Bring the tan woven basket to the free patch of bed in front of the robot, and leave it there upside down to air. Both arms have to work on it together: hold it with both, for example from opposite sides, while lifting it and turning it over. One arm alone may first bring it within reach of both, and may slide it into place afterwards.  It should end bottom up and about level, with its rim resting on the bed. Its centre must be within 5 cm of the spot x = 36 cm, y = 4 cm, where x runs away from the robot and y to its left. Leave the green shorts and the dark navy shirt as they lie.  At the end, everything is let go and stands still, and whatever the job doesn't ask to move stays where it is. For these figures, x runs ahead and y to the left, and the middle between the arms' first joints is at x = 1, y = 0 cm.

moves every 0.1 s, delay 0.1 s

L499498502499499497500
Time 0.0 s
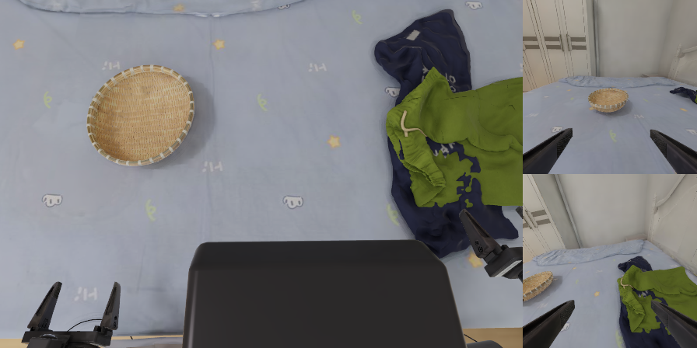C573 R584612266488547587599514506095 L424635240501532595600498500094

L499495504497497494500
L499492507495496490500
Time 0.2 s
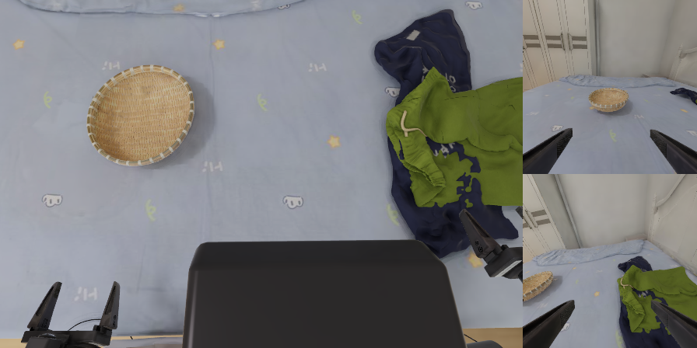C573 R584612266488547587599514506095 L424634241501533594600494501094

L498490510494494488500
L498490513492493486495
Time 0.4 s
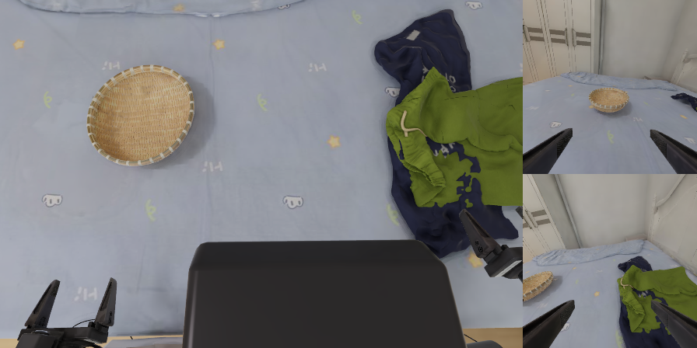C573 R584612266488547587599514506095 L423632243500536593599485506094

L498491515491492485495
L498492518490492485493
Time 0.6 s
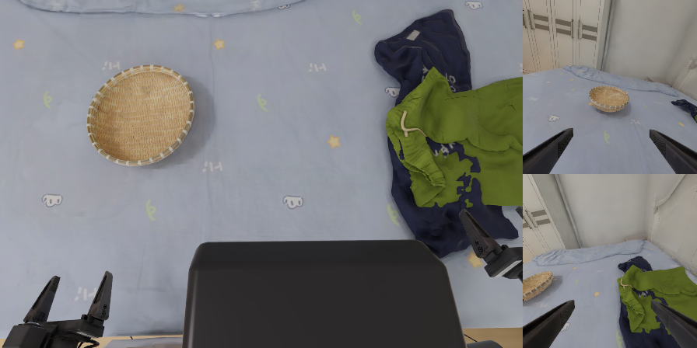C573 R584612266488547587599514506095 L423629245499540591596474513090

L498493520490492485495
L501495522490492485492
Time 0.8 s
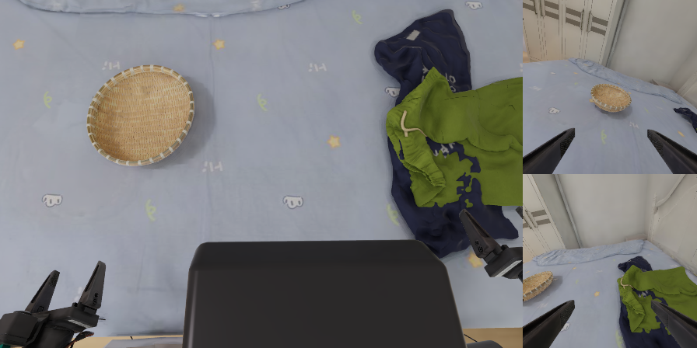C573 R584612266488547587599514506095 L421627249497546589591465522086

L503496523490493485494
L500499524490490486490
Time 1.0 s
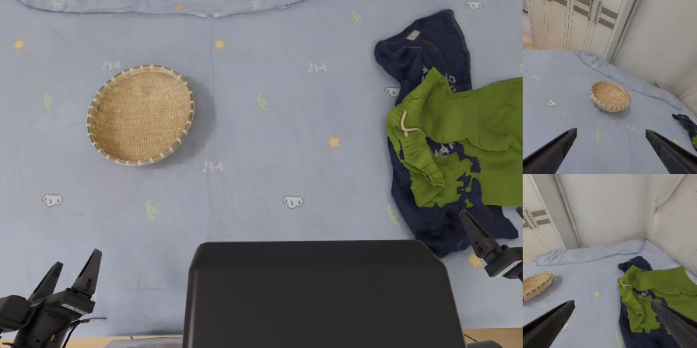C573 R584612266488547587599514506095 L422626253498551586585456528081

L500500526490490486493
L500503527490489486490
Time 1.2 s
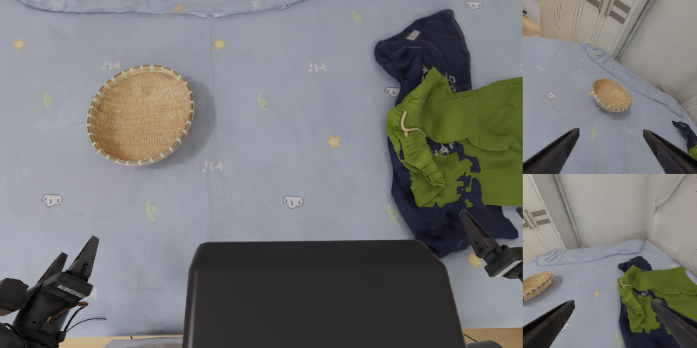C573 R584612266488547587599514506095 L423626258498556583578449536075

L500504528490488486493
L504508529490489487490
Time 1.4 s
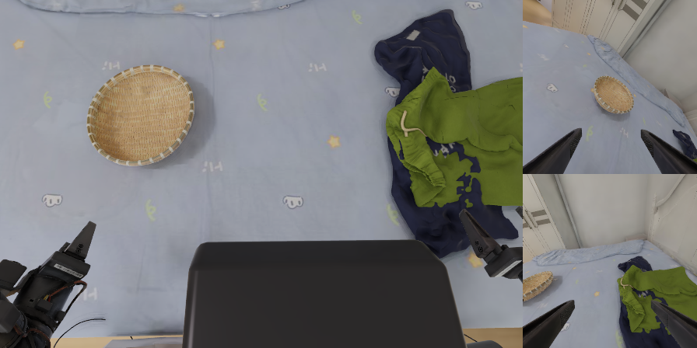C573 R584612266488547587599514506095 L423626263497561579569444546069

L504510531490489487493
L506513531490490487491
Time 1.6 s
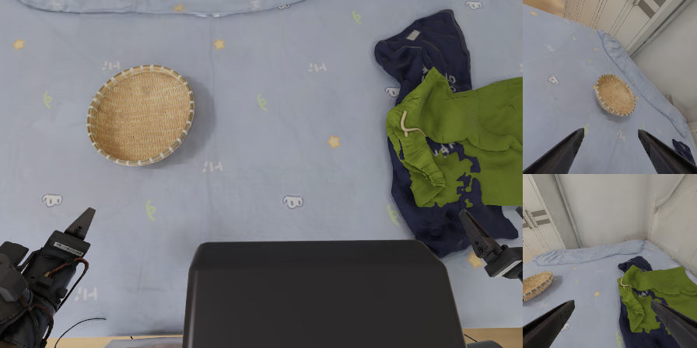C573 R584612266488547587599514506095 L423627268496565576559440554063

L505515531489488488494
L506518531489487488493
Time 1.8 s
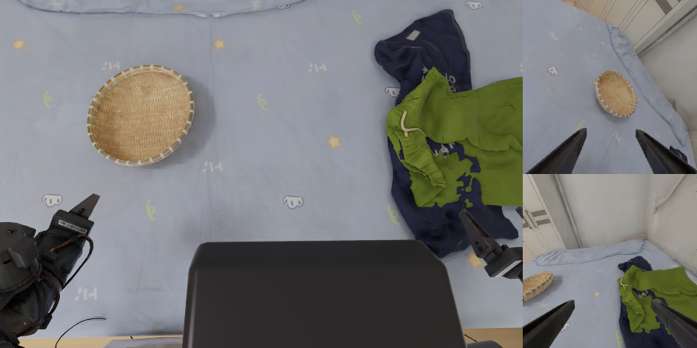C573 R584612266488547587599514506095 L424629274496570571548439563057

L507520532490487489495
L507524531490487490495
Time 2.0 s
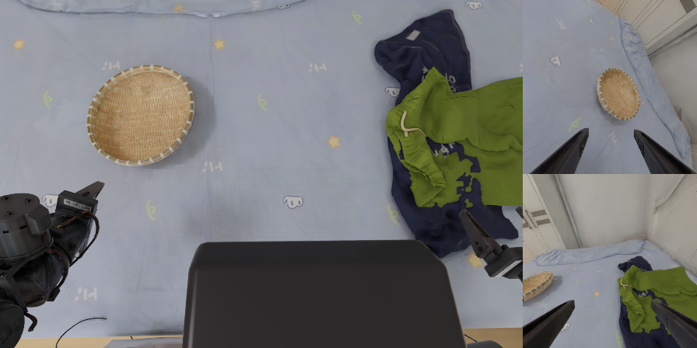C573 R584612266488547587599514506095 L425631280496574567536439570053

L507527531490487490500
L507530530490486491500
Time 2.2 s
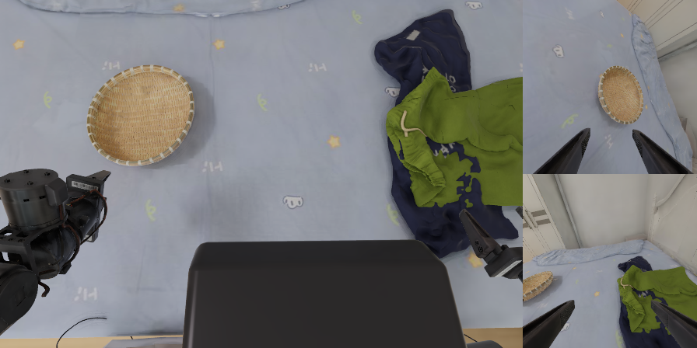C573 R584612266488547587599514506095 L426635286496578562524440577051

L507532528490485492500
L506523518493492495500
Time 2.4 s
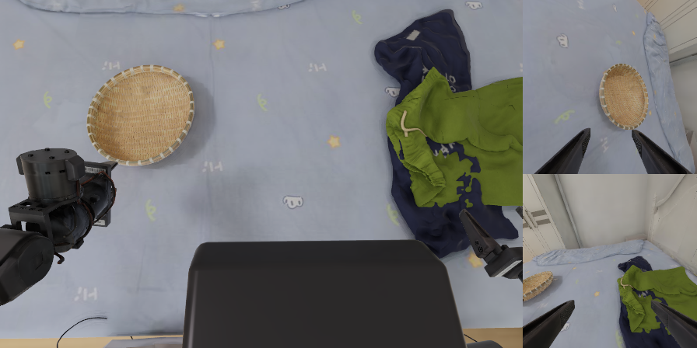C573 R584612266488547587599514506095 L427641291494582557511444582051

L505525516494492496500
L504527519494487494500
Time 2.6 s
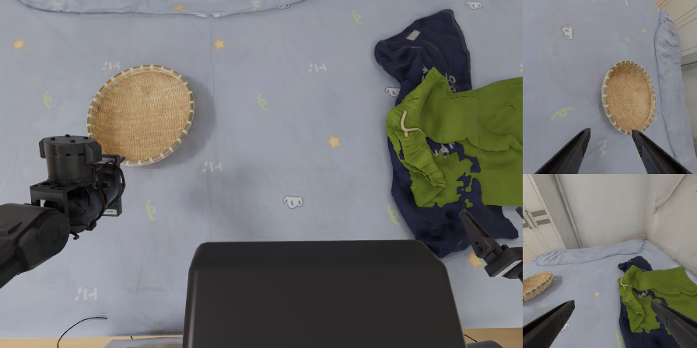C573 R584612266488547587599514506095 L428644294493584554505446584051

L504523516494491496500
L504524513494493497500
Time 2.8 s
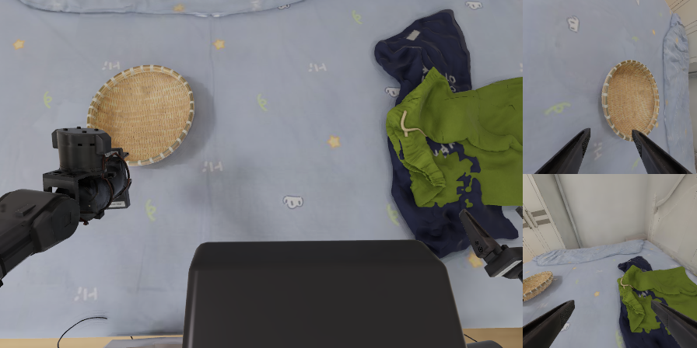C573 R584612266488547587599514506095 L429649297493586550497450586051

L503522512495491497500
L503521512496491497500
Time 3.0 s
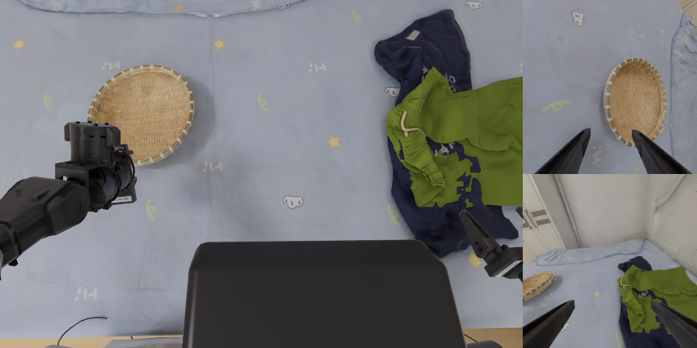C573 R584612266488547587599514506095 L429652300492588548490452587051

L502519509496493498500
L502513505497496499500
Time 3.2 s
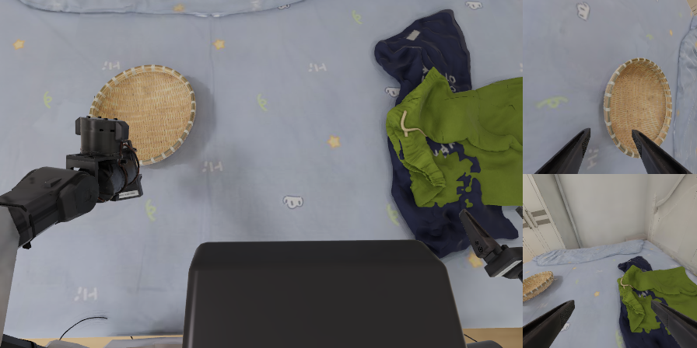C573 R584612266488547587599514506095 L430656301491589545484454588051

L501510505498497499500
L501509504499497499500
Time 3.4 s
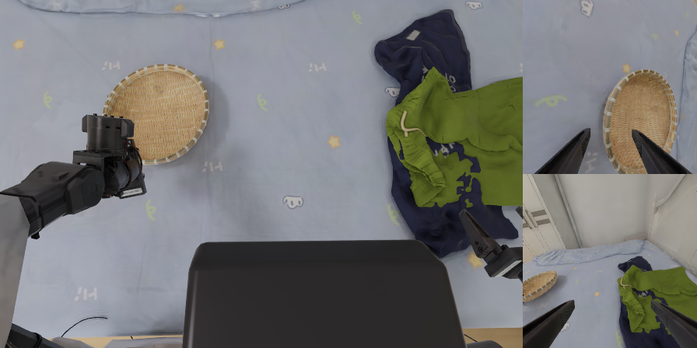C573 R584612266488547587599514506095 L430658302490590543482456588051

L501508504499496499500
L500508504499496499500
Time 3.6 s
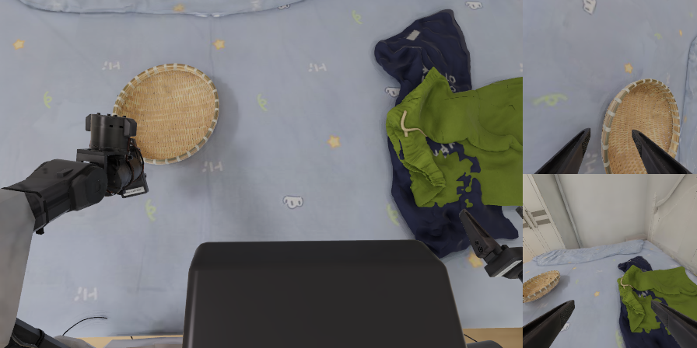C573 R584612266488547587599514506095 L430659303490590542479457588051

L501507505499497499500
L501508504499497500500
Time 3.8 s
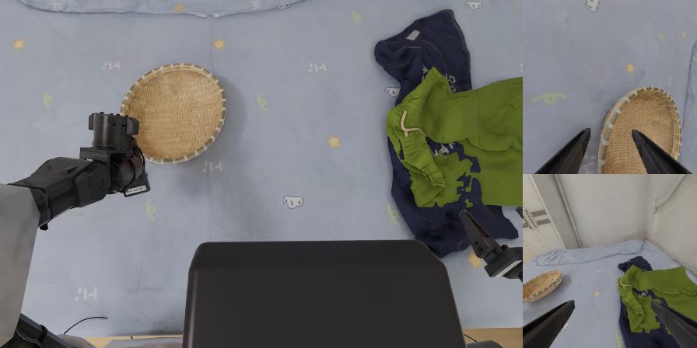C573 R584612266488547587599514506095 L430661303490590542477457587051

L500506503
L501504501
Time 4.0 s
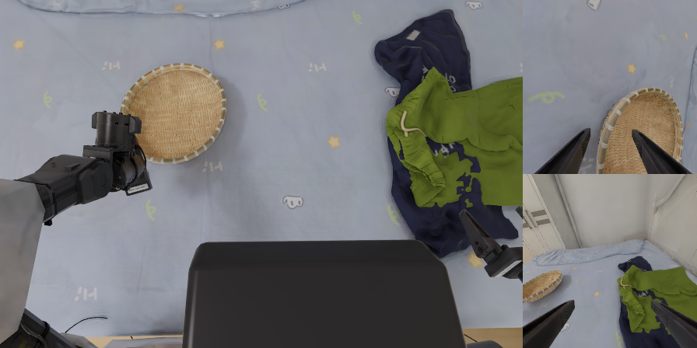C573 R584612266488547587599514506095 L430662304489591541476458587051

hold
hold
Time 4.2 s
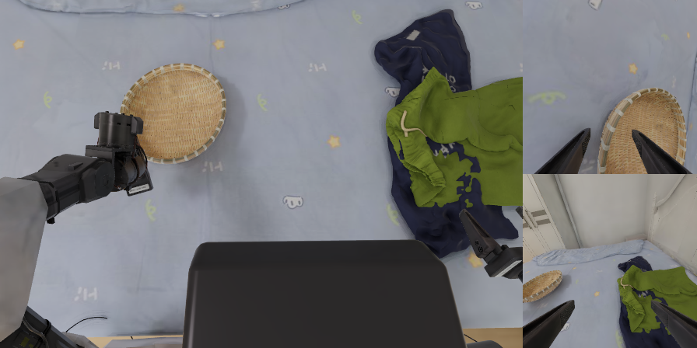C573 R584612266488547587599514506095 L430662304489591540476458588051

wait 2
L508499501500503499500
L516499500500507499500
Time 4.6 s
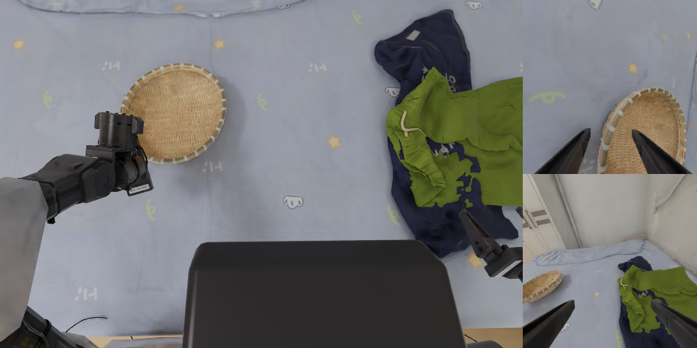C573 R584612266488547587599514506095 L431662304489591541476458588051

L524503502500511500500
L528508504500513500500
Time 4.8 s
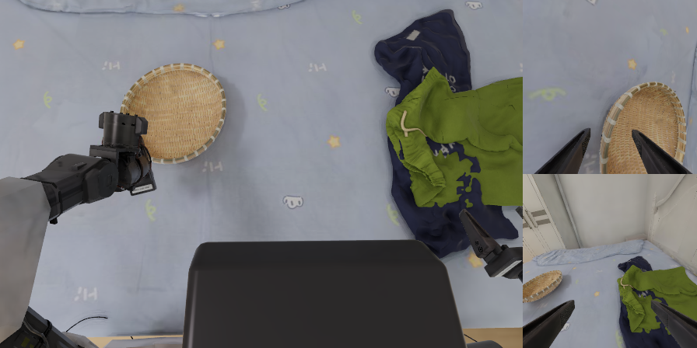C573 R584612266488547587599514506095 L435662304492591541483458589051

L527515506500512499500
L522517507500509499500
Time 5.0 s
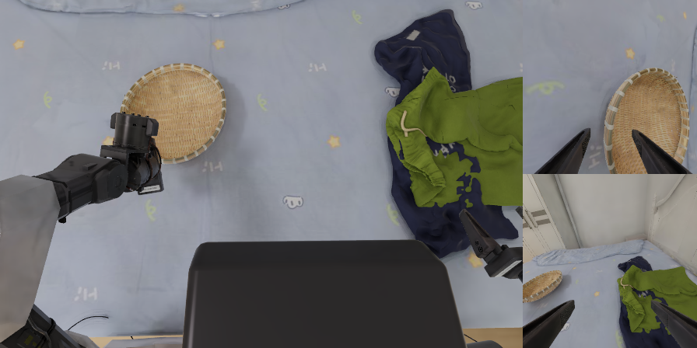C573 R584612266488547587599514506095 L440664305495590542490457590051

L515515505499506500500
L508514505499504500500
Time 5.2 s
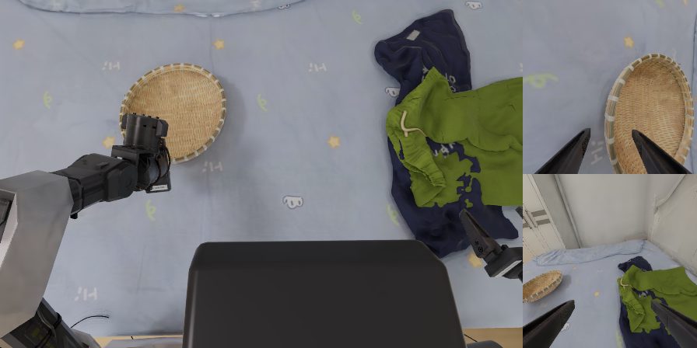C573 R584612266488547587599514506095 L443667306497591542494458591051

L503513506
L501512505
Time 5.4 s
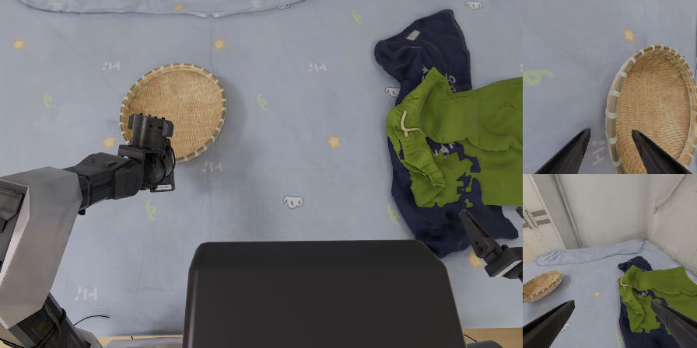C573 R584612266488547587599514506095 L444669307498591542495458591051

L500511504
L500509504
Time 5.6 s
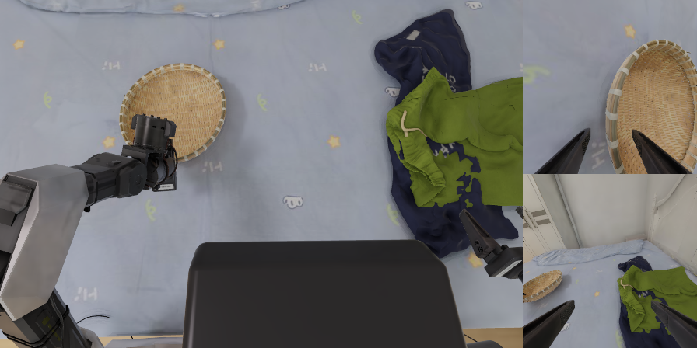C573 R584612266488547587599514506095 L444671308498591542496458591051

L499505503
L500505503
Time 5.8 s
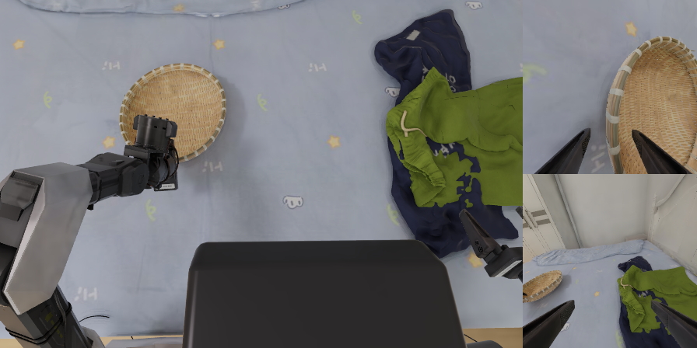C573 R584612266488547587599514506095 L444673308498591541496458591051

L499505504
L499507504
